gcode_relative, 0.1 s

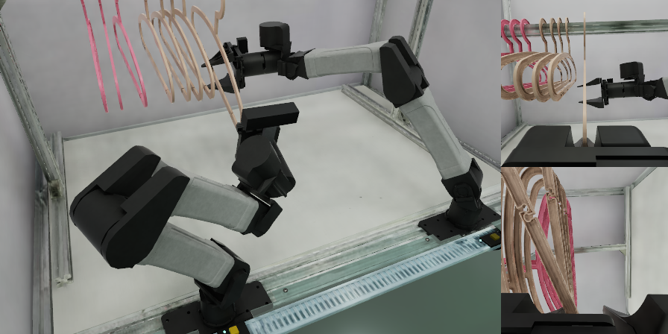R 432 158 273, 22 97 -6, -6 -5 -100, 51. L 224 161 239, 96 -7 27, -6 -100 -3, 3. Camera -414 422 629, 75 -33 -58, -41 -91 0

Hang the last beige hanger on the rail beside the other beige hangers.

T1 G91 G1 X-5.2 Y-11.6 Z-1.0 A-0.2 B-1.8 C-0.5 S52.1
T2 G91 G1 X0.2 Y-0.1 Z-0.6 A0.0 B0.0 C0.0 S0.0
